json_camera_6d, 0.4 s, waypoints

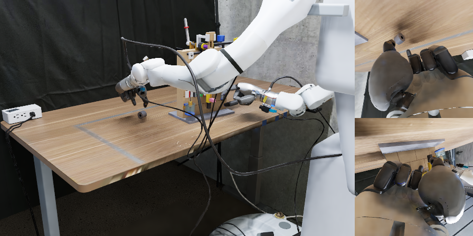R 197 -67 1501, -75 61 26, 23 61 -76, 29, tips -81 -144 223, -77 -180 224, -38 -138 130, -17 -140 127, 0 -149 119. L -159 -55 1504, 15 84 51, -83 -18 53, 44, tips -60 143 220, -59 199 221, -22 149 125, -2 151 121, 15 158 110. Camera 496, 0 -95 -32
{"right": {"position": [0.197, -0.067, 1.501], "rotation": [0.616, 0.515, 0.596, 0.229, 0.607, -0.761], "gripper": 0.029, "thumb": [-0.081, -0.144, 0.223], "index": [-0.077, -0.180, 0.224], "middle": [-0.038, -0.138, 0.130], "ring": [-0.017, -0.140, 0.127], "little": [0.000, -0.149, 0.119]}, "left": {"position": [-0.159, -0.055, 1.504], "rotation": [-0.543, 0.504, -0.671, -0.826, -0.181, 0.533], "gripper": 0.044, "thumb": [-0.060, 0.143, 0.220], "index": [-0.059, 0.199, 0.221], "middle": [-0.022, 0.149, 0.125], "ring": [-0.002, 0.151, 0.121], "little": [0.015, 0.158, 0.110]}}

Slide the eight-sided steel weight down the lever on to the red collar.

{"right": {"position": [0.192, -0.056, 1.517], "rotation": [0.530, 0.769, 0.357, 0.169, 0.317, -0.933], "gripper": 0.031, "thumb": [-0.080, -0.144, 0.223], "index": [-0.077, -0.179, 0.224], "middle": [-0.038, -0.138, 0.130], "ring": [-0.017, -0.140, 0.127], "little": [0.000, -0.149, 0.119]}, "left": {"position": [-0.159, -0.055, 1.504], "rotation": [-0.543, 0.505, -0.671, -0.827, -0.181, 0.533], "gripper": 0.048, "thumb": [-0.059, 0.144, 0.220], "index": [-0.059, 0.198, 0.221], "middle": [-0.022, 0.149, 0.125], "ring": [-0.002, 0.151, 0.121], "little": [0.015, 0.158, 0.110]}}
